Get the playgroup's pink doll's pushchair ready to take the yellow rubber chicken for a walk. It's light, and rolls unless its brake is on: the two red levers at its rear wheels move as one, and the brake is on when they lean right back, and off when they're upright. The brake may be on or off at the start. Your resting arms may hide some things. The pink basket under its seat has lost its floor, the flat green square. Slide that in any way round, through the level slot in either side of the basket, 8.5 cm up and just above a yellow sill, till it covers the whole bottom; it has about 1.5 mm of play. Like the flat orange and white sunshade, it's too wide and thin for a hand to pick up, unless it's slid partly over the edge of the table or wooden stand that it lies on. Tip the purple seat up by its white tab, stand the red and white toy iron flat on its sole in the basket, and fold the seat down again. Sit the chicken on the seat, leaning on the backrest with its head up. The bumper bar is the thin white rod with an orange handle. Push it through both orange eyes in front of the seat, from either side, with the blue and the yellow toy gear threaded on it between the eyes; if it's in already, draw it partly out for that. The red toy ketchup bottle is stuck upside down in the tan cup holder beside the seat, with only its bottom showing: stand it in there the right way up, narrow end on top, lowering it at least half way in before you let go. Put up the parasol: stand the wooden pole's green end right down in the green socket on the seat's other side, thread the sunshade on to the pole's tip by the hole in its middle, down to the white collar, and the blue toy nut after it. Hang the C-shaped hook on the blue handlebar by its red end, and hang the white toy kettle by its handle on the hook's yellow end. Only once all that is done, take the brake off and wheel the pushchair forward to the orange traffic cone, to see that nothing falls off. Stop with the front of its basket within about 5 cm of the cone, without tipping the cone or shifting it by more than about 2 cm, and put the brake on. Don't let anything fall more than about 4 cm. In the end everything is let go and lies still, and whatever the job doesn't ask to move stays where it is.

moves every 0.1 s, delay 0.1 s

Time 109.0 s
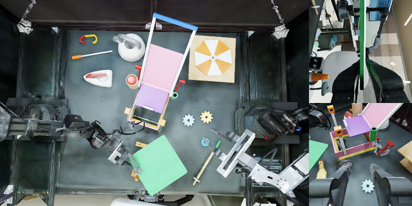C585 R546652239438561550561498579030 L494669208580503440503400499004

R495504487539479489500 L502500497
R494504485540480490500 L503500497
R493504483540481490500 L503500497
R491505480541481491500 L503500497
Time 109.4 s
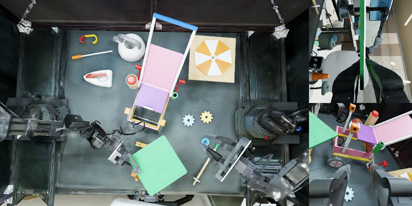C585 R543654232432546558537453580030 L493670208580504440504400499004

R491505478542482491500 L503500497
R489505475542482493500 L503499497
R489506472542483494500 L503499497
R488510469543483495500 L503500498
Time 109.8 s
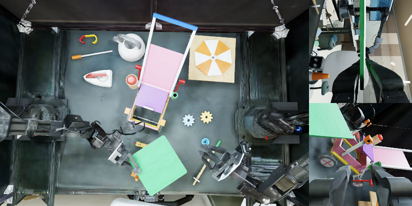C585 R539658223424526560513416553030 L494670208580504440504400499004

R488512466543483495500 L502499498
R491512469537485496500 L502500499
R493510473531487498500 L502501498
R497504483519491500500 L502500498
